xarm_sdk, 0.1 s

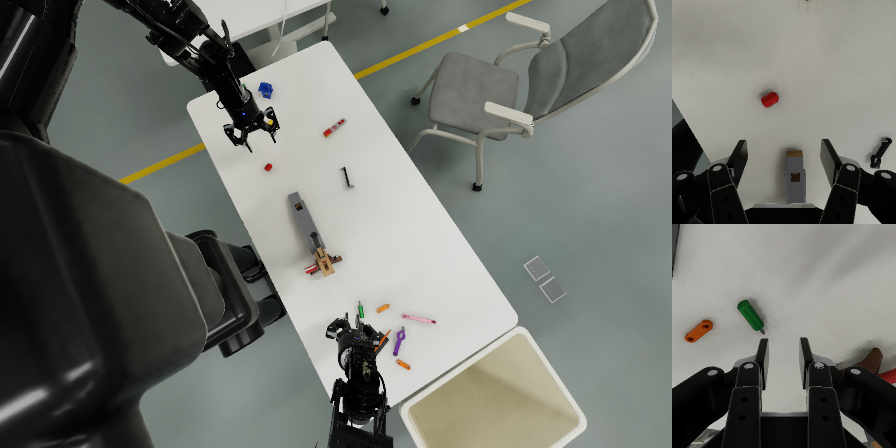R 281 -233 73, 20 37 -90, -78 62 8, 27. L 276 328 127, 3 -25 -97, 100 -8 5, 71. Camera 280 -142 846, 11 21 -97, 89 -46 0
right.set_servo_cartesian([281.2, -232.5, 73.1, 174.8, 24.7, -130.9])
right.set_gripper_position(263)
left.set_servo_cartesian([275.9, 327.9, 127.2, 177.3, 14.4, 84.8])
left.set_gripper_position(694)

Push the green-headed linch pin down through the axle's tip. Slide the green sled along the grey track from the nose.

right.set_servo_cartesian([293.0, -242.5, 67.5, 176.9, 23.8, -124.5])
right.set_gripper_position(265)
left.set_servo_cartesian([278.8, 359.5, 121.6, 177.1, 10.3, 84.3])
left.set_gripper_position(698)
